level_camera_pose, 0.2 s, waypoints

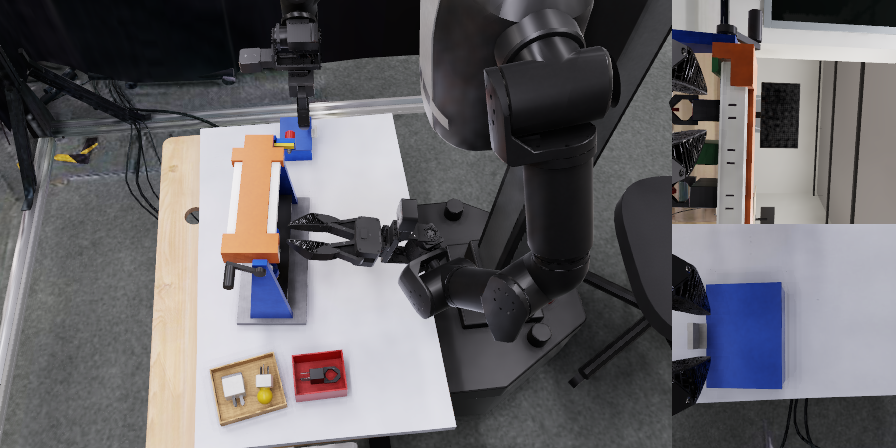R -79 1105 990, 0 100 0, -4 0 100, 34. L -83 974 594, -98 -20 0, 0 -1 100, 28. Camera 1192, 0 85 53, 100 0 0
R480776498500600500496500600034 L479744398402480500500499600028

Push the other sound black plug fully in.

R481776497500600501496499600035 L493753398402483500500500600028
